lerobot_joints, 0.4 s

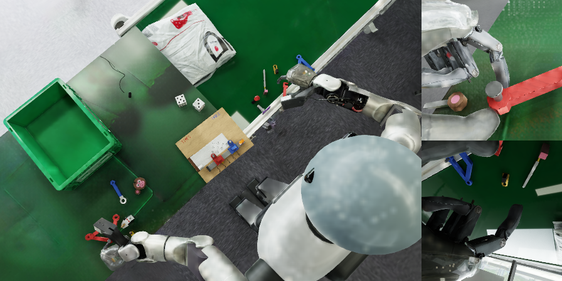R joints 3 -44 12 -110 38 19 17, 349 -343 129, 18 17 -97, 98 -1 18, 54, tips 96 90 104, 39 160 136, 15 103 70, -4 109 76, -20 105 68. L joints -30 4 50 -57 -74 -4 29, 382 608 37, 31 2 -95, -3 -100 -4, 18, tips 92 -109 95, 40 -136 131, 15 -101 70, -3 -112 70, -17 -107 70. Camera 246 168 1236, 14 -12 -98, -68 -73 -1
{"right_j1.pos": 2.9, "right_j2.pos": -44.0, "right_j3.pos": 11.5, "right_j4.pos": -110.5, "right_j5.pos": 37.6, "right_j6.pos": 18.9, "right_j7.pos": 16.9, "right_grip.pos": 60, "right_thumb_x.pos": 95.6, "right_thumb_y.pos": 90.0, "right_thumb_z.pos": 104.3, "right_index_x.pos": 39.5, "right_index_y.pos": 160.2, "right_index_z.pos": 136.3, "right_middle_x.pos": 14.9, "right_middle_y.pos": 103.5, "right_middle_z.pos": 69.9, "right_ring_x.pos": -3.6, "right_ring_y.pos": 109.0, "right_ring_z.pos": 76.3, "right_little_x.pos": -19.6, "right_little_y.pos": 104.7, "right_little_z.pos": 68.3, "left_j1.pos": -29.5, "left_j2.pos": 4.5, "left_j3.pos": 49.9, "left_j4.pos": -57.3, "left_j5.pos": -73.7, "left_j6.pos": -4.2, "left_j7.pos": 29.0, "left_grip.pos": 21, "left_thumb_x.pos": 92.3, "left_thumb_y.pos": -109.3, "left_thumb_z.pos": 95.5, "left_index_x.pos": 40.1, "left_index_y.pos": -136.2, "left_index_z.pos": 131.0, "left_middle_x.pos": 15.2, "left_middle_y.pos": -101.5, "left_middle_z.pos": 69.9, "left_ring_x.pos": -2.7, "left_ring_y.pos": -111.9, "left_ring_z.pos": 70.1, "left_little_x.pos": -17.1, "left_little_y.pos": -106.9, "left_little_z.pos": 70.0}

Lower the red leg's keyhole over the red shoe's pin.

{"right_j1.pos": 2.9, "right_j2.pos": -44.0, "right_j3.pos": 11.5, "right_j4.pos": -110.5, "right_j5.pos": 37.6, "right_j6.pos": 18.9, "right_j7.pos": 16.9, "right_grip.pos": 65, "right_thumb_x.pos": 95.5, "right_thumb_y.pos": 90.4, "right_thumb_z.pos": 104.4, "right_index_x.pos": 39.5, "right_index_y.pos": 159.4, "right_index_z.pos": 136.3, "right_middle_x.pos": 14.9, "right_middle_y.pos": 103.5, "right_middle_z.pos": 69.9, "right_ring_x.pos": -3.6, "right_ring_y.pos": 109.0, "right_ring_z.pos": 76.3, "right_little_x.pos": -19.6, "right_little_y.pos": 104.7, "right_little_z.pos": 68.3, "left_j1.pos": -28.6, "left_j2.pos": 3.1, "left_j3.pos": 49.5, "left_j4.pos": -62.7, "left_j5.pos": -73.9, "left_j6.pos": -7.5, "left_j7.pos": 30.3, "left_grip.pos": 0, "left_thumb_x.pos": 92.3, "left_thumb_y.pos": -109.3, "left_thumb_z.pos": 95.5, "left_index_x.pos": 40.1, "left_index_y.pos": -136.1, "left_index_z.pos": 131.0, "left_middle_x.pos": 15.2, "left_middle_y.pos": -101.5, "left_middle_z.pos": 70.0, "left_ring_x.pos": -2.7, "left_ring_y.pos": -111.9, "left_ring_z.pos": 70.1, "left_little_x.pos": -17.1, "left_little_y.pos": -106.9, "left_little_z.pos": 70.0}
